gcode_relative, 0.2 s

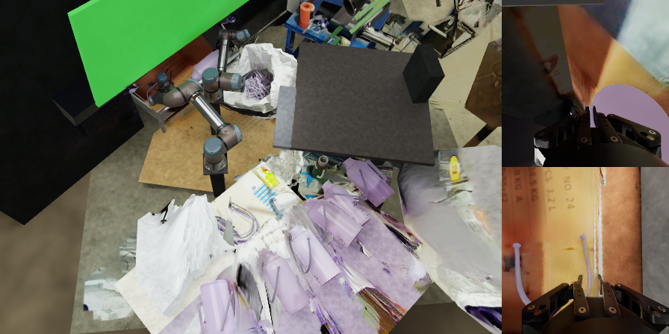R -388 473 22, -8 9 -99, 66 -74 -12, 34. L 19 868 127, -91 -20 -36, 41 -36 -84, 8. Camera 122 -1442 2481, 4 45 -89, 100 -8 1

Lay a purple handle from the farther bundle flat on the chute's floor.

T1 G91 G1 X0.3 Y0.1 Z0.3 A0.0 B0.2 C0.0 S75.2
T2 G91 G1 X0.0 Y0.0 Z0.0 A0.0 B0.0 C0.0 S0.4
